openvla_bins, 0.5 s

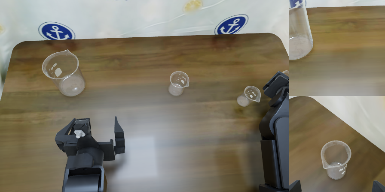R 434 -37 615, 51 -39 76, 79 57 -23, 64. L -123 66 508, -7 -67 74, 100 -4 6, 99. Camera 610, 4 -42 -91

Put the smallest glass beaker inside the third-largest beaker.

151 105 153 128 128 128 163 128 128 128 128 128 128 253
